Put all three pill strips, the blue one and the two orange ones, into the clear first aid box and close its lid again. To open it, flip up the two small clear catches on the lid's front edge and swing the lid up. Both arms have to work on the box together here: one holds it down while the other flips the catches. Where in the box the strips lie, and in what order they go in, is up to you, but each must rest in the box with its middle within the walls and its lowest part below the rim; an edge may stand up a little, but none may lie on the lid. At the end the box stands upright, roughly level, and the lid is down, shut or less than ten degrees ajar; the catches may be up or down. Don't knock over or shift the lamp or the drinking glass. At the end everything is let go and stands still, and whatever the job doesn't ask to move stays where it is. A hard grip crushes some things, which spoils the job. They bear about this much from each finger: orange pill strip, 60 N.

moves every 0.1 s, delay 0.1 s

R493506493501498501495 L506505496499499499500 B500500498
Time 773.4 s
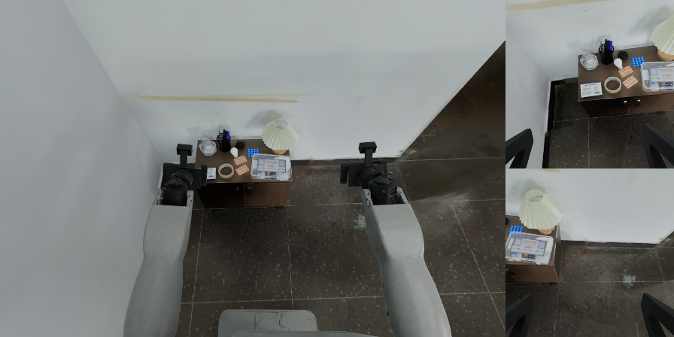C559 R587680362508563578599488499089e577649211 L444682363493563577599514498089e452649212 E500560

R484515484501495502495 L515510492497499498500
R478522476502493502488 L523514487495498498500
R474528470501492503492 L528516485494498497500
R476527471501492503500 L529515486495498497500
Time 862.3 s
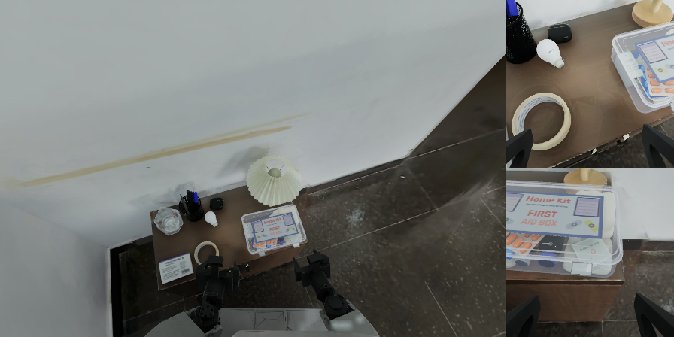C559 R545736299474550583595500531078e582642171 L472722291506560580600501492089e401629189 E500560

R511496491499496500500
R508499494
R506498496500498499511
R505497496500498500511
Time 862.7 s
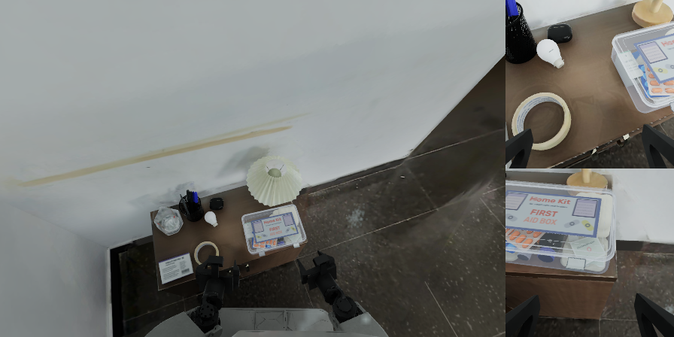C559 R548734297470550581594500535080e587641169 L472722291506560580600501492089e401629189 E500560

R506496495500497500507
R507497494
R507497495500498500500
R505499497
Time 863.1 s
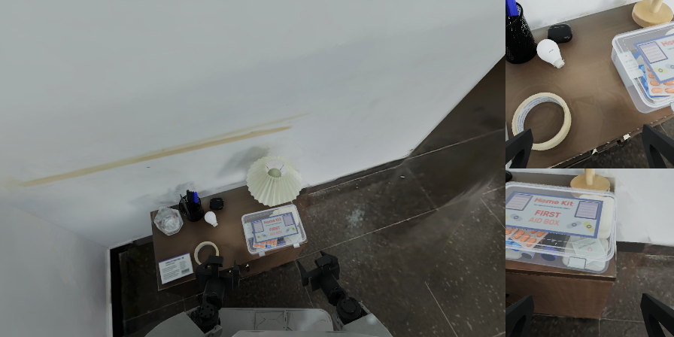C559 R549733296468550580593500537088e589640168 L472722291506560580600501492089e401629188 E500560

R503500498
R502501499
R501501499
R502501499
R502501499
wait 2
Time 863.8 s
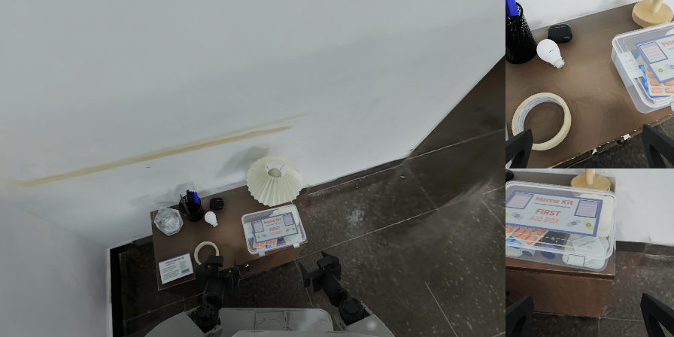C559 R550733295467550580592500538088e590639168 L472722291506560580600501492089e401629188 E500560

hold
hold
hold
hold
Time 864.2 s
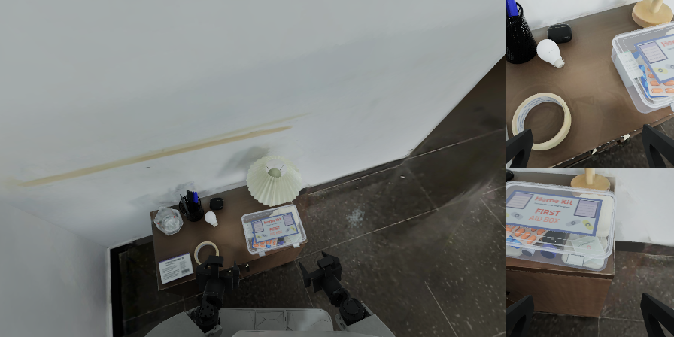C559 R550732295467550580592500538088e591639168 L472722291506560580600501492089e401629188 E500560

hold
hold
hold
hold
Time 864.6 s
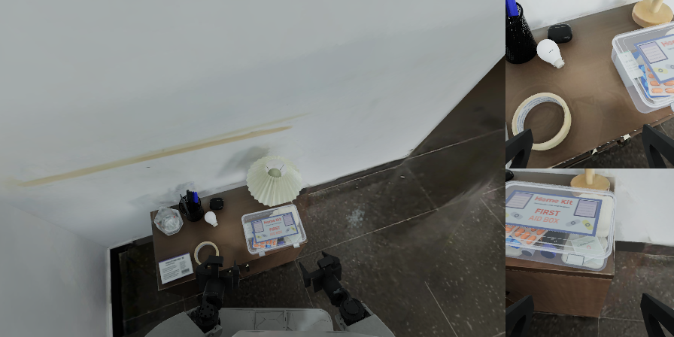C559 R550732295467550580592500538088e591639168 L472722291506560580600501492089e401629188 E500560

hold
hold
hold
hold
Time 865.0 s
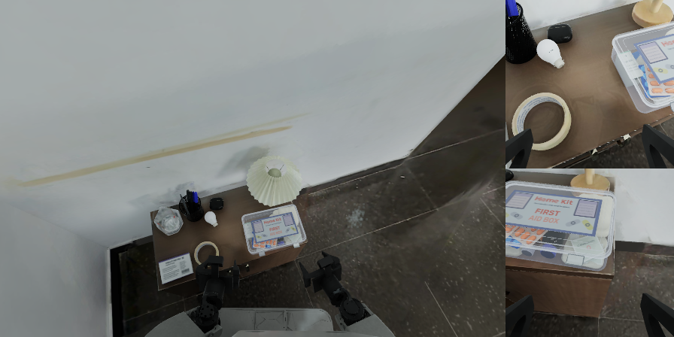C559 R550732295467550580592500538088e591639168 L472722291506560580600501492089e401629188 E500560

done
